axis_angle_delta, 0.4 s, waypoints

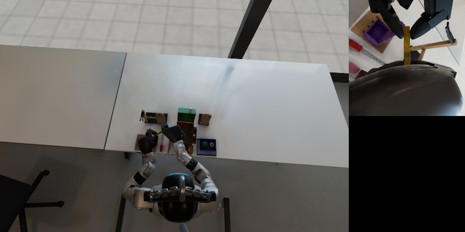R 359 81 159, 33 66 -68, 66 36 66, 8, tips -28 76 131, -26 88 123, -56 39 53. L 327 128 165, 69 -57 -45, 70 37 61, 9, tips 28 75 125, 28 91 122, 58 42 50. Camera 26 15 1137, 40 1 -92, 3 -100 0

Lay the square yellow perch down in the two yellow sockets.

right position: 0.0 0.1 0.1; rotation: 0.20 -0.66 0.72 0.2; gripper: 0.0; thumb: 0.0 0.0 0.0; index: 0.0 0.0 0.0
left position: 0.0 -0.1 -0.1; rotation: -0.81 0.25 -0.52 0.6; gripper: 2.3; thumb: 0.1 -0.4 0.1; index: 0.1 0.3 0.1
